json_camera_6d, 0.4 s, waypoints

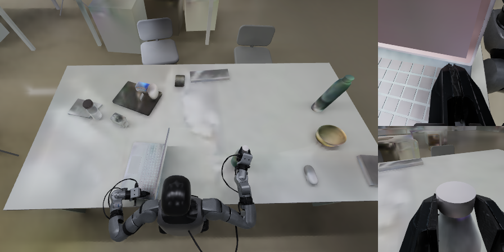R 316 132 1018, 28 -79 55, 96 25 -13, 35. L -239 397 1054, 87 13 48, 12 88 -45, 0. Camera 1189, 1 -50 -87
{"right": {"position": [0.316, 0.132, 1.018], "rotation": [0.033, -0.564, -0.825, 0.958, 0.252, -0.134], "gripper": 0.035}, "left": {"position": [-0.239, 0.397, 1.054], "rotation": [0.479, -0.452, -0.753, 0.119, 0.883, -0.455], "gripper": 0.000}}

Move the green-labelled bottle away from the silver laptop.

{"right": {"position": [0.330, 0.136, 1.021], "rotation": [0.026, -0.539, -0.842, 0.949, 0.279, -0.149], "gripper": 0.000}, "left": {"position": [-0.233, 0.401, 1.056], "rotation": [0.467, -0.431, -0.772, 0.091, 0.892, -0.443], "gripper": 0.000}}
